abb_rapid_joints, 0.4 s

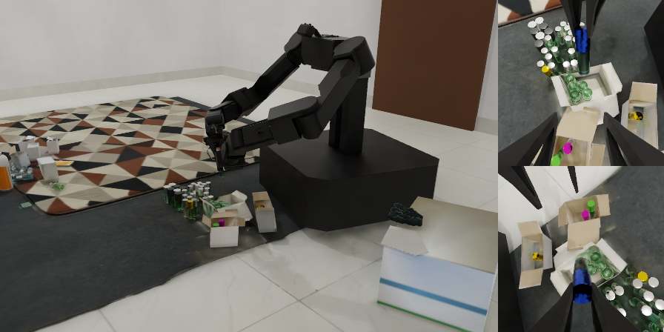R joints -39 24 54 -76 -54 31 55, 448 -31 258, 9 61 -79, 92 -35 -17, 18. L joints 60 -33 -85 66 39 -52 -8, 458 93 261, -2 -70 -71, -100 6 -3, 49. Camera 954 1681 879, -33 -88 -34, -94 35 0
T_ROB_R: MoveAbsJ [-39.2,24.0,53.9,-76.1,-53.7,31.2,55.4], vmax, fine, tool0;
T_ROB_R: g_MoveTo 17.6;
T_ROB_L: MoveAbsJ [60.0,-33.3,-85.3,65.8,39.0,-51.7,-7.9], vmax, fine, tool0;
T_ROB_L: g_MoveTo 48.5;

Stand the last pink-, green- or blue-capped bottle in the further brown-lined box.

T_ROB_R: MoveAbsJ [-39.8,23.5,54.5,-75.3,-53.7,33.7,54.4], vmax, fine, tool0;
T_ROB_R: g_MoveTo 11.3;
T_ROB_L: MoveAbsJ [55.9,-33.3,-82.8,68.2,41.7,-47.7,-3.9], vmax, fine, tool0;
T_ROB_L: g_MoveTo 49.8;
